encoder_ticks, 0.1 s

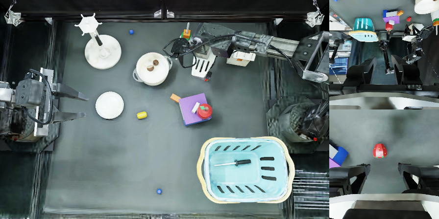R joints -31 19 8 -2 77 -9, 188 -164 62, -9 -25 -96, 94 -35 0, 47. L joints 1 -55 51 -2 30 2, 5 199 290, 0 -89 -45, 100 0 0, 31. Camera -120 0 850, 21 0 -98, 0 -100 0
1697,2266,2143,2025,2921,1947,47,2064,1420,2626,2027,2391,2071,31

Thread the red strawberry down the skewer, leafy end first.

1718,2304,2136,2018,2908,1936,48,2064,1420,2626,2027,2391,2071,31
